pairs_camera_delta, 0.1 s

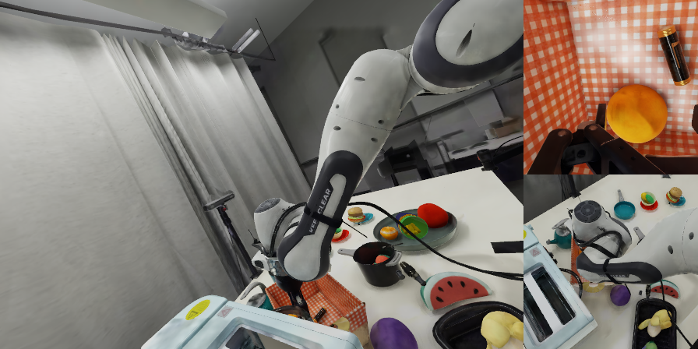R 108 392 584, 28 93 24, 21 18 -96, 78. Camera 469, -44 -90 -6

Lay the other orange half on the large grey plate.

position x=-8 y=+6 z=+10 rotation rx=-9.3 ry=+6.0 rz=+2.5 grip=-1
